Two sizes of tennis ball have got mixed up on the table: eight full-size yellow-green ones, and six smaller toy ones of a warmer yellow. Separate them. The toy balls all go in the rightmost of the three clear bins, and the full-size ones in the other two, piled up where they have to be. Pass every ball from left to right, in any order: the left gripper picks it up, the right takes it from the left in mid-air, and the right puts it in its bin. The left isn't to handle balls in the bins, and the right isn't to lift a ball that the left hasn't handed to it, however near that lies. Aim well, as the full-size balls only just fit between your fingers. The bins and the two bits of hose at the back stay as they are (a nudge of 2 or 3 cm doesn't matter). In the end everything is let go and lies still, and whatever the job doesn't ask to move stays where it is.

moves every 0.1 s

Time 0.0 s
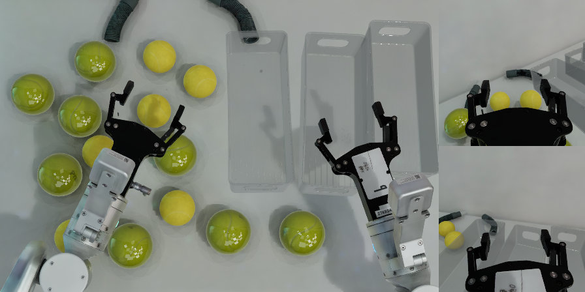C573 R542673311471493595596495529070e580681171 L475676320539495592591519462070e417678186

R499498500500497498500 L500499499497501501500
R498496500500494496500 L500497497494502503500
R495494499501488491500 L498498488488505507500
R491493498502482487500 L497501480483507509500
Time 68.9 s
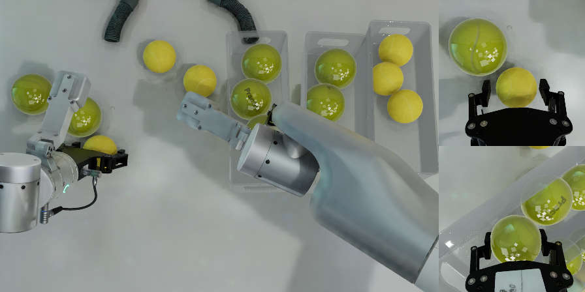C573 R514703314499591541540463584062e576620241 L449708309515588545598493482065e393639217

R499504499500500501514e497493501 L502504500500501499472
R499502500500500501508e497489502 L501503499500500500477
R501491498500499499506 L500496498499500500485
R499484495 L501489498499501500486
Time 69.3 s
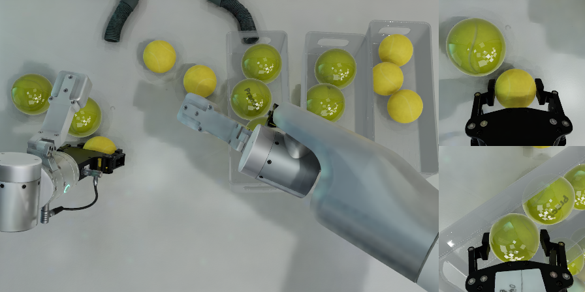C573 R514702313499592540540463584068e577616241 L450708308515588545598492481054e393638217

R498467489501494504500 L503471499500505496486
R498453485502489508500 L505456501501508493490
R499452488505481512500e542460481 L513456500502514489490
R496460490505476516500e541468476 L524462498503520485490
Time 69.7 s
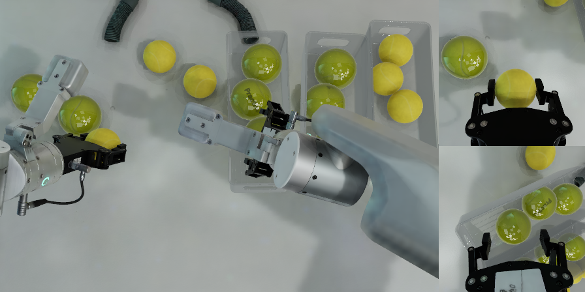C573 R511686307477588541526465590068e588606237 L455694307534585541591481464054e390634216

R501469491504475516500 L529470495502521484490e495483501
R499472493505475516500 L532473495502520485490e500484506
R497475493504475516500 L534476495502520486490
R496476493504475516500 L537477494501521485490
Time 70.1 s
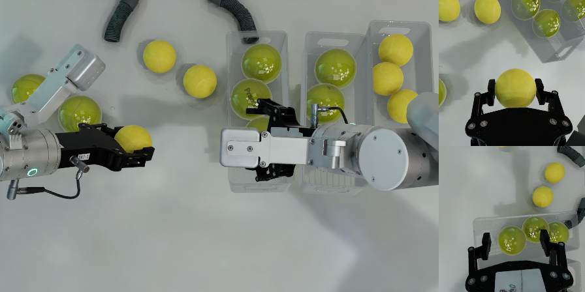C573 R509674303442576530498462593068e599602229 L469683305563572528570463438054e391629218

R497477496504476517500 L540478493501521484490
R495479495503476517500 L540479494501521484490
R491484496504478516500 L539484494501519487490
R486489497504479514500 L537487496501516489490
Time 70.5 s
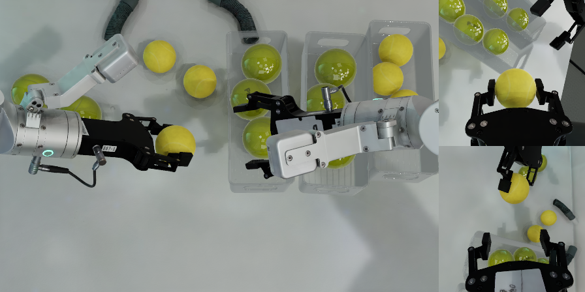C573 R506665300419558509476454585068e600608230 L485675302582556508540453422054e398628226

R483498497502485510500 L529493497501511492490
R484504501501492506500e485520511 L519499499501506495490
R491505499500496503500e492514505 L509501499
R496502499 L503502498
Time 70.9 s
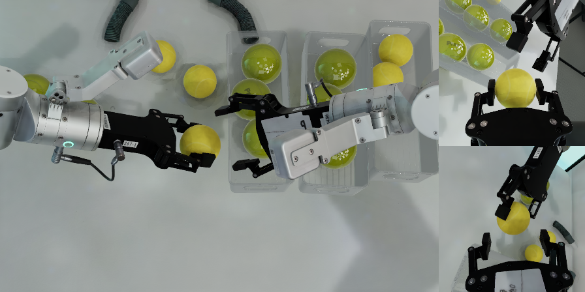C573 R501665300414552500470450582068e595613233 L492673301586551502531452418054e403628230

L501502499
hold
hold
L501501498
L500501499
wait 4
R493504499
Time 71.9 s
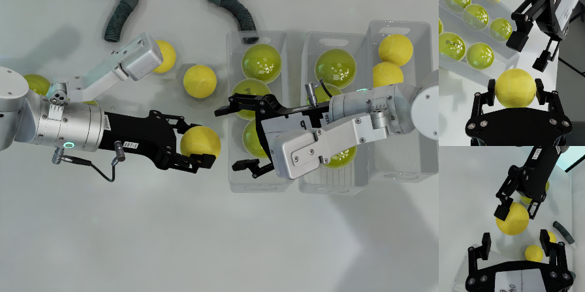C573 R501666300414551500471450582068e594614233 L492674301586551502530451418054e403629230

R487508499
R482512498
R481514498
R484513499
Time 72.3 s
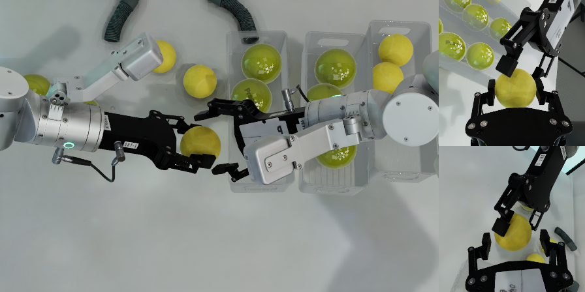C573 R495668299414551500471450581068e592615235 L492674301586551502530451418054e403629230

R487512500
R493508501499501499491
R496506500499501499491
R499503501500501499472
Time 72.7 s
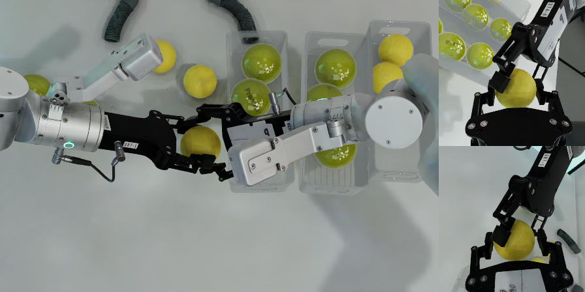C573 R491671299414551500471451582058e589616236 L492674301586551502530451418054e403629230

R500503500500500499477
R500501501500500500485
R500501501500500500485
R500501500500500500485 L501499499499500500517
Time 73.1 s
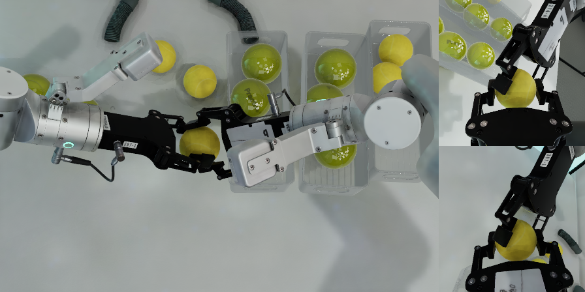C573 R491672299414551500471451582054e589616236 L492674301586551502531451418055e403628230

L501499499500500500517
R507500503 L494495500500500501514
R513499506500501499490 L486492501
R530501511499504494490 L468490506502499508500
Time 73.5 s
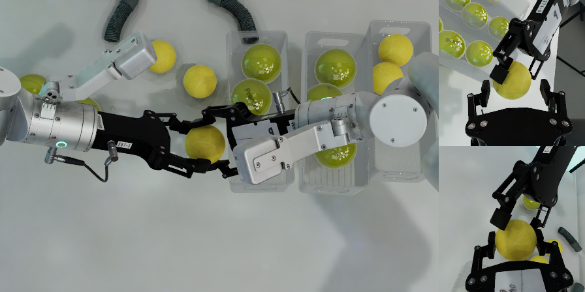C573 R494672300415553500470452582054e590616236 L488672301585553501531452418069e402627229

R544502514498506489490 L454492509504499514500
R557503516498507487490 L446500517507499518500
R563505516498508486490e518493489 L443513521507499521500
R568508516498508486490e517496489 L442521524506498522500
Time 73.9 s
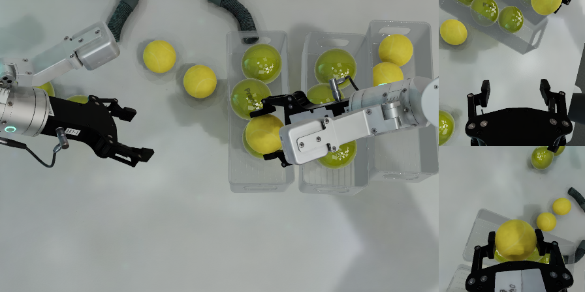C573 R516675305427568505469461587054e596612233 L467676307568573506542468415070e399619229

R565506515498508488490 L442522526506498522500
R565508515498508487490 L444524525506499521500
R566508514498508487490 L445525525506499521500
R566510514498508487490 L454530523506499519500
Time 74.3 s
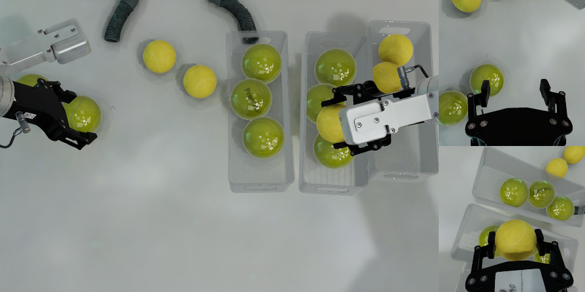C573 R541679310441580509472469591054e599610230 L445686317543589514550490414070e402615231

R567513514497508487490 L463533522505499517500
R558518512497507488490 L481529513503500511500
R547522510498506489490 L494523506501500506500
R527523504499503493490 L499512503
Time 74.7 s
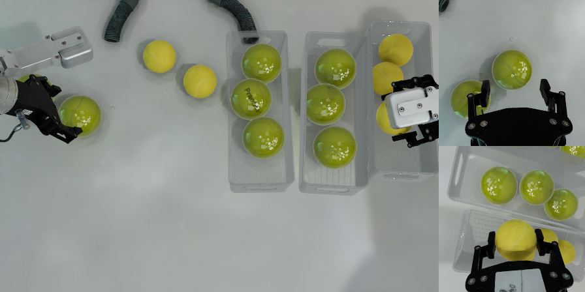C573 R562686315456589511476476594054e598611231 L438696321531593518550500414070e406617234

R513519501499502496490 L499505501
R504511500 L498501501
R501504500
hold
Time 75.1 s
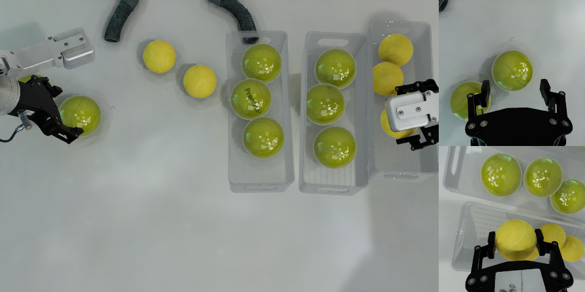C573 R564690315458590511477477595054e597612232 L438697321530594518550500414070e407618234

hold
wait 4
R500509499 L502506501
R500518499 L503513502
R499527497 L506519503
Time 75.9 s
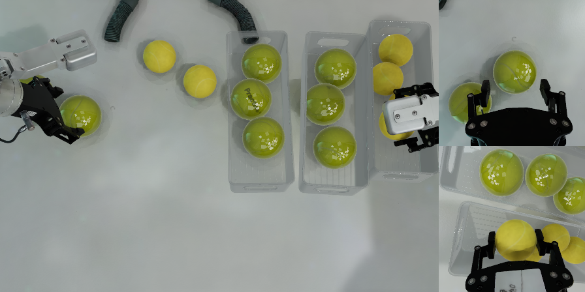C573 R564694315458590512477477595054e596614232 L438700322530594518551501414070e408619235

R499529498 L508521504
R499526498 L508519503
R500521498 L507515502
R500513498 L504509501
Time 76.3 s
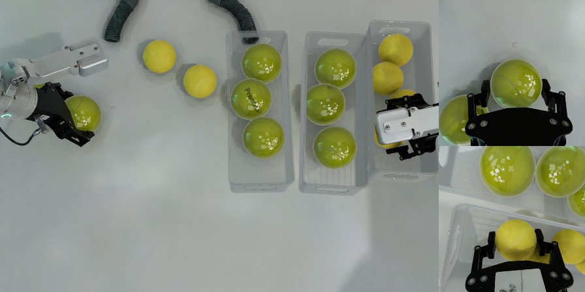C573 R564703315458590511477477595054e594619233 L440707323529594518551501414070e412623236

R500508499 L503505501
R500503500500499500514 L502501501500499500480
R500501500500499500509 L503499501500499500480
R502493499500500500506 L503490500500500499486
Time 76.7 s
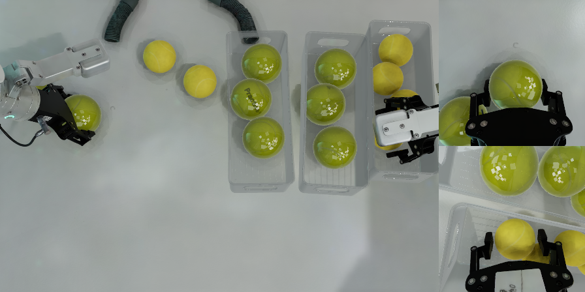C573 R564704315458590511476477595062e594619233 L440708323529594518551501414063e412623237

R505486497 L503482500500500499487
R507465496501498504507 L508463499499500493488
R507449495502496507507 L513449497498500488488
R482447493504495512505 L529450490497500482490
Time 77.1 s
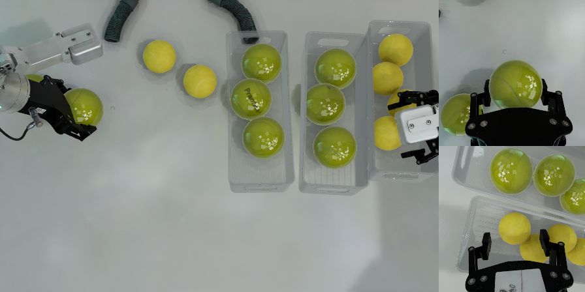C573 R565691312452587510475475593068e599614230 L445695321540590515551492414062e409619235

R456454490504493516500 L545458483495500478490
R440464486503491516500 L554468476494501477490
R438468487504492514500 L556472475494501478490
R435471486504492514500 L556475473494501478490
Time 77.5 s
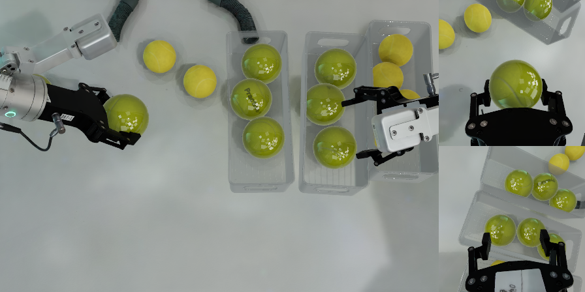C573 R542677307434574508471465589068e602612228 L467682312567574508544469416062e404620232

R435472486503492514500 L558475474494501478490
R435474486503493514500 L554480475495501481490
R432476485503492514500 L552483477496501483490
R437482485502492512500 L537490483497501488490
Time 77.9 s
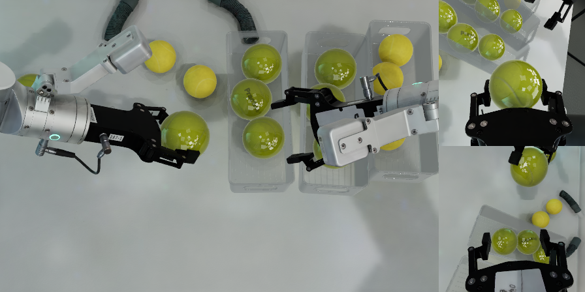C573 R517667303420560504471455585068e600612230 L488675303583556503533454418062e403626230

R440487487502493511500 L524496489498501493490
R457495491501495508500 L512497496499500496490
R472501494501497505500 L506497498
R488502499 L501497500
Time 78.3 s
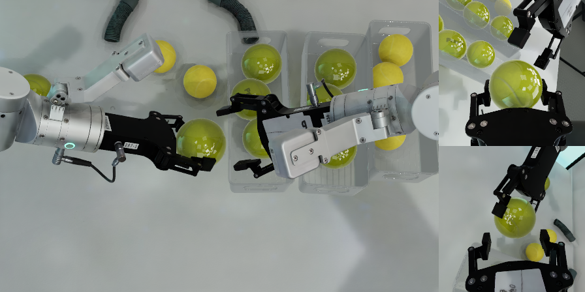C573 R501666300415552501471451582068e595615233 L492675301586552502531451419062e403629230

R496501499 L501497500
L501497500
L501497500
L501498500
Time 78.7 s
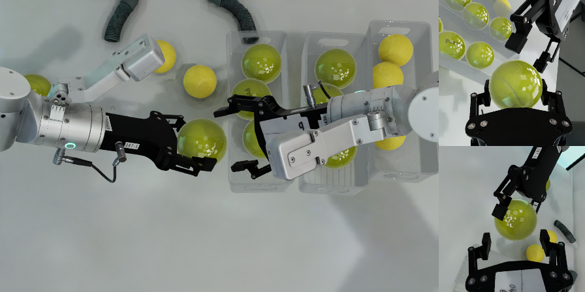C573 R501666300415552501471451582068e595615233 L492674301586551502531451418062e403629230

hold
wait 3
R494503500
R488506501
R483509500
